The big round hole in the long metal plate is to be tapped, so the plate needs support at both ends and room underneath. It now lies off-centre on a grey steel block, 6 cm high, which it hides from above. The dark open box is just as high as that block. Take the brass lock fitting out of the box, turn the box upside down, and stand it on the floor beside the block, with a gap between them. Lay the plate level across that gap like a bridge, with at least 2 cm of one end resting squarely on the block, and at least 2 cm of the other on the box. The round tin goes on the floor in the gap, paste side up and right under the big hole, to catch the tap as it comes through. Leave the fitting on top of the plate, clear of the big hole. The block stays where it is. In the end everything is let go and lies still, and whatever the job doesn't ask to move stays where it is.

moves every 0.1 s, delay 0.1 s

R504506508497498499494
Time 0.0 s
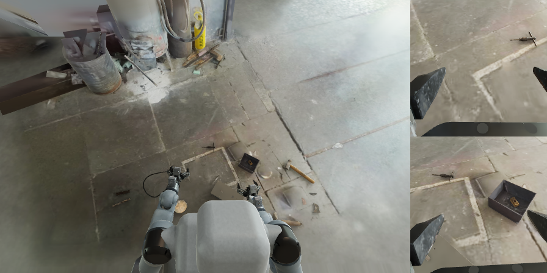C566 R561817318487558581599500516102e592743176 L454820341509561579599500488101e429761194

R509513517493496497494
R515515527492495496483
R515516530491495496486
R517517531491495495491
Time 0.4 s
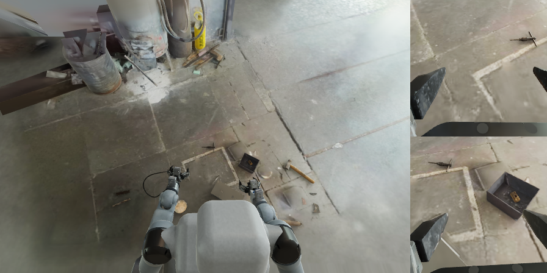C566 R565824324484569571597499523087e598749185 L454820341509561579599500488101e429761194

R511509522495496497500e522512532
R510510521494496498487e525509535
R511518522490495497487
R516518531491494495491
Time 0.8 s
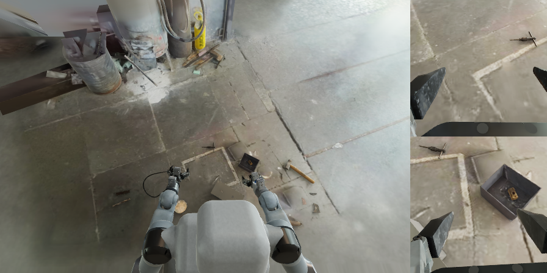C566 R570830333483578561596498530074e609753201 L454820341509561579599500488101e429761194

R510511522495496497500
R512513519494495495487e548478557
R509520520490495497487e551470574
R520519531490493493490
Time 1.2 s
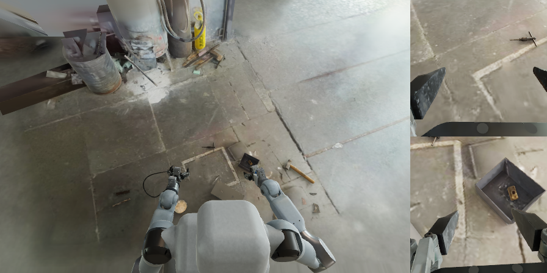C566 R574837341482585550593499536062e625749223 L454820341509561579599500488101e429761194

R513512521494496495500
R513512520494496496487
R512519521490495497487e512474562
R520517529491495495491
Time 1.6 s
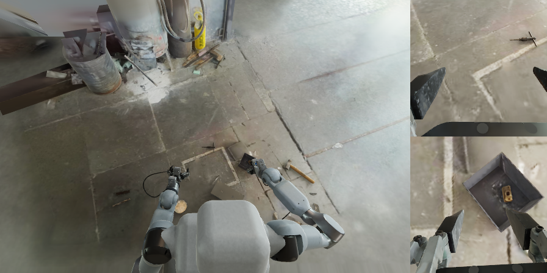C566 R577844349482591537590500543050e634740247 L454820341509561579599500488101e429761194

R516510523495496495500
R512510516495497496487
R509511514494497497487
R510508516496497497491
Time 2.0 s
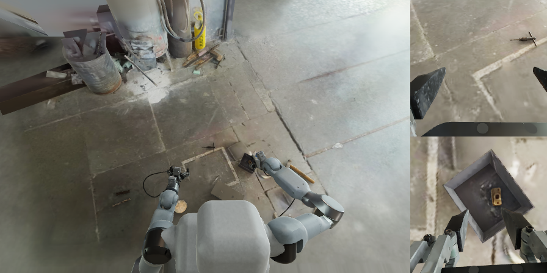C566 R582848356485595529588500547037e634733265 L454820341509561579599500488101e429761194

R509506514497498498500
R507506509497498498500
R507504508498499498500
R505503507498499499500
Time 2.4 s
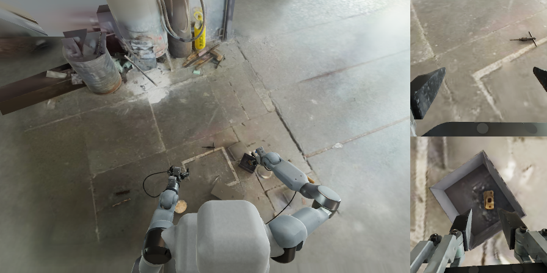C566 R585851360487596525587499550035e632730274 L454820341509561579599500488101e429761194

R504504506497499499500e495491518
R505504507e495490519
R505503508499498499500
R504502504
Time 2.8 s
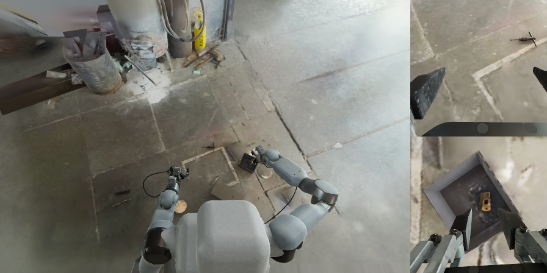C566 R585852362487597521586501552035e631728279 L454820341509561579599500488101e429761194

R503500503
R501500502
hold
hold
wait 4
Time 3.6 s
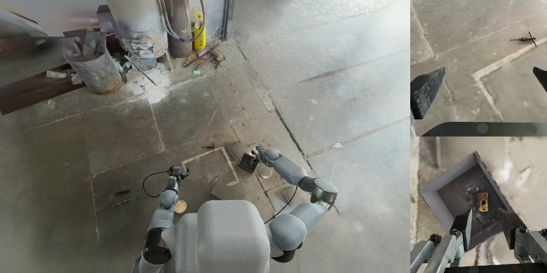C566 R586853363487597521585500552035e630728281 L454820341509561579599500488101e429761194

hold
R500508500500501500500
R500516501500502500500
R500529498499504499500
R501537498499505499500e483513512
R501529497499503500500e487507512
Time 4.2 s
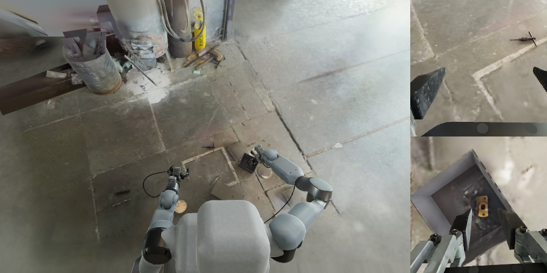C566 R584862364487597522588501548035e626731283 L454820341509561579599500488101e429761194

R506522498
R505520502500502499500
R501518499
R501516495
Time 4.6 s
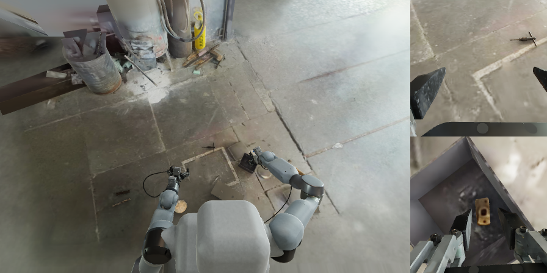C566 R585870364489597522588500547035e621734287 L454820341509561579599500488101e429761194

R503510497e495498507
R502507497e496496508
R503503500500500499473
R501500501500500500473
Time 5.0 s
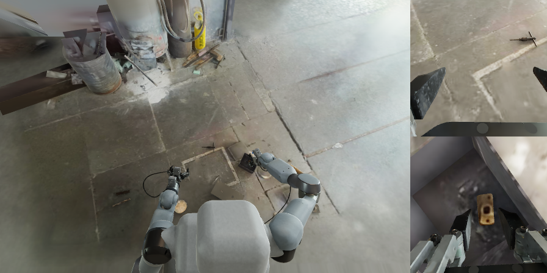C566 R586873363489597521589500546027e620735288 L454820341509561579599500488101e429761194

R500500499500500500482
R500500500500500500490
R500500500500500500490
R500500500500500500490
R500492500
R500485500
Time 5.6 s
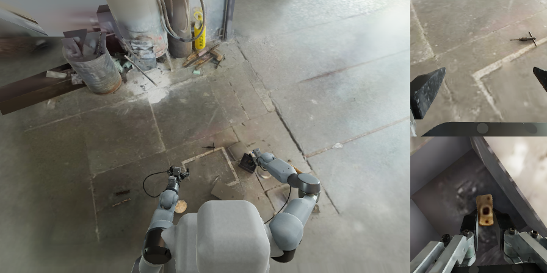C566 R586872363489597521588500547019e621733288 L454820341509561579599500488101e429761194

R499468500
R497455500
R491453500
R486458497e516472498
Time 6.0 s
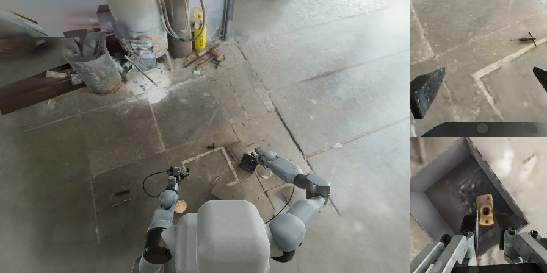C566 R587858362490597521589499546019e627727286 L454820341509561579599500488101e429761194

R489477496e508481502
R495492499
hold
hold
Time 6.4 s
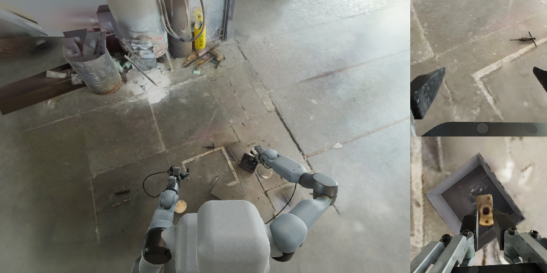C566 R584852362489597521588500547019e630721285 L454820341509561579599500488101e429761194

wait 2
R494500493
R488500486
R478500476
R473500472e502495500
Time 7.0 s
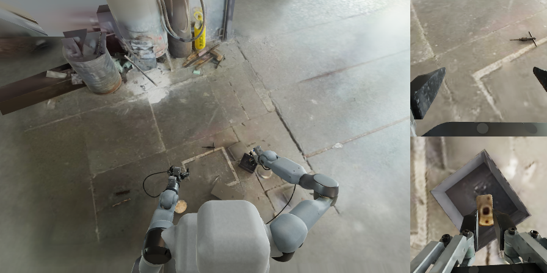C566 R581851357490597522589499546020e631721285 L454820341509561579599500488101e429761194

R471500471e501494503
R483499482
R481498482
R479498478
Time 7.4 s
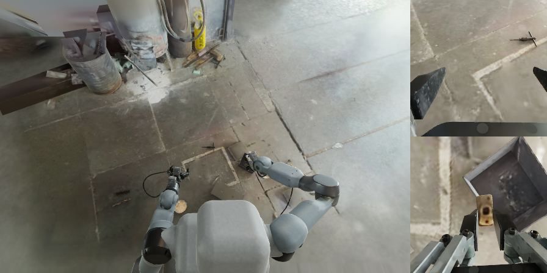C566 R573851349490597522589499546020e631720285 L454820341509561579599500488101e429761194

R471500470e498499503
R479501478e497496507
R481499480
R479498479
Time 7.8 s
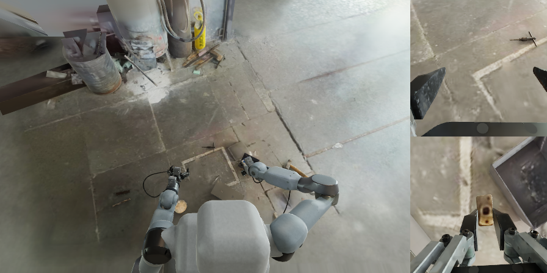C566 R564851340490597522589499546020e631720285 L454820341509561579599500488101e429761194

R472499471499500501490
R479501477
R479500479
R477500477e493503507
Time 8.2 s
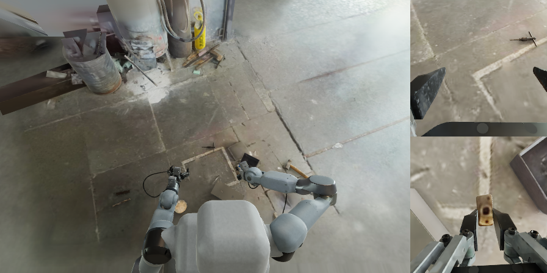C566 R557851332490597522589499545020e630722286 L454820341509561579599500488101e429761194

R471500469e492506508
R481499478
R481499480
R478500475
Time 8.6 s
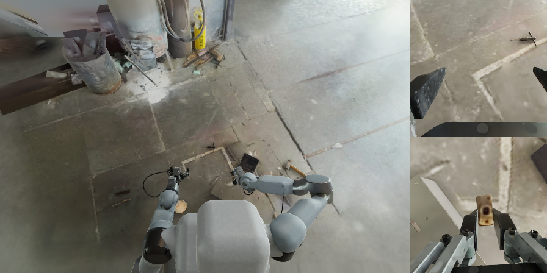C566 R548850323490597522589499545020e627725287 L454820341509561579599500488101e429761194

R471501468
R480501477
R481501478
R480500477
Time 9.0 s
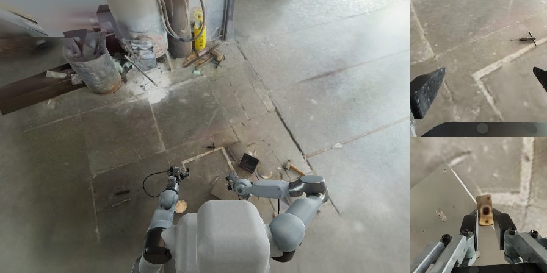C566 R540850315490597522589499545020e624729288 L454820341509561579599500488101e429761194

R476501473
R481501478
R488506485
R492510490
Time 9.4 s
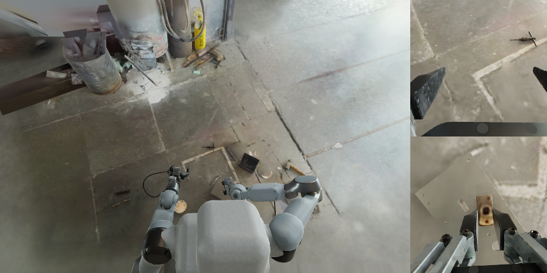C566 R532851306489597521589500546020e620734289 L454820341509561579599500488101e429761194

R496511493
R497510495
R497507496e497508495
R499507498e498507495
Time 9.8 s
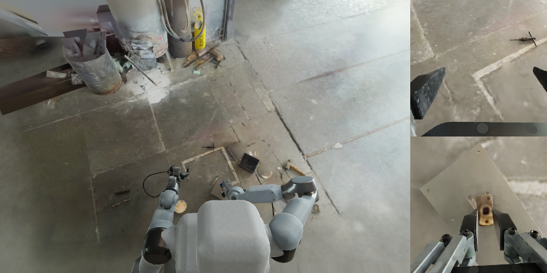C566 R530854304489597521589500546020e618737288 L454820341509561579599500488101e429761194

R500508500
R500508501
R499508500
R499505499500501500518
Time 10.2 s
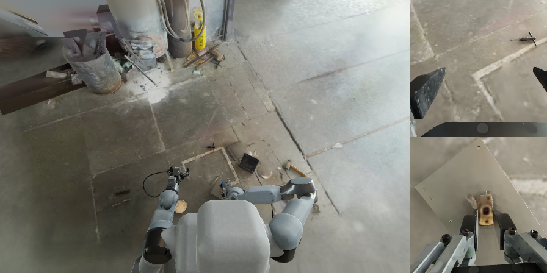C566 R530857304489597521589500546020e618738288 L454820341509561579599500488101e429761194

R499502499500501500518
R499501499500500500514
R499501500500500500505
hold
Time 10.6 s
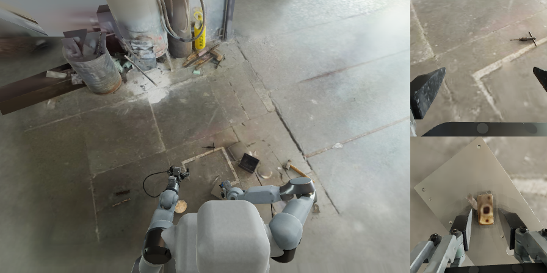C566 R530857304489597521589500546036e618738287 L454820341509561579599500488101e429761194

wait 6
R501488500500500500505
R501477500500500500505
R504476512505504501500
R508482523510509501500
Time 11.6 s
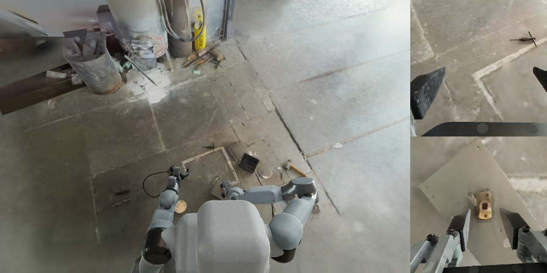C566 R531851306490597524590499543040e619737287 L454820341509561579599500488101e429761194

R515492528512512500500
R516499527512513500500
R511502516507508500500e503508488
R512504517507508500500e501510487
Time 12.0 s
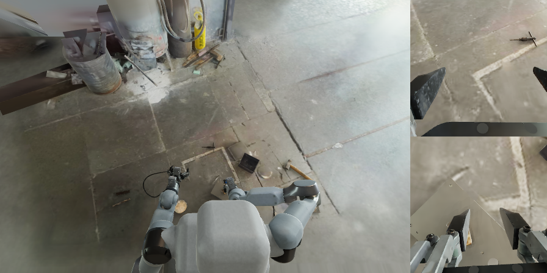C566 R537849316495591540596493528040e621739284 L454820341509561579599500488101e429761194

R516503526511512500500
R513503518508509499500
R511503518508508500500
R515502527511512500500
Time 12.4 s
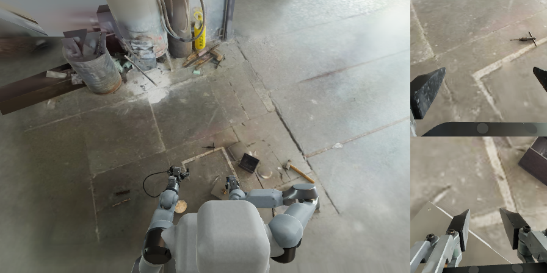C566 R542850325501585553599491513040e620742280 L454820341509561579599500488101e429761194

R513503518507508499500
R511503518508508500500
R515502527512512500500
R513503518507508499500e494512492
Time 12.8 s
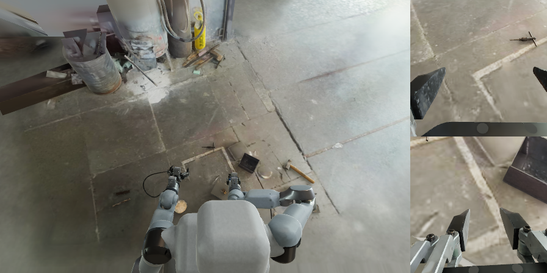C566 R548850335511576564599490496040e617746279 L454820341509561579599500488101e429761194

R513504518507508499500e493513490
R517503526511512500500
R512503518508509500500
R513503519508509499496
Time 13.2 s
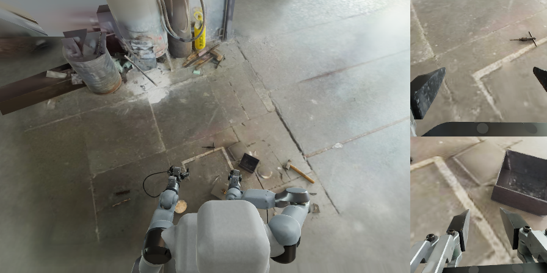C566 R553851343519569570598491482040e612752277 L454820341509561579599500488101e429761194

R516502527511512499500
R512502519508508499500
R513503517507507499500e490513489
R513503519508509500500e487516486
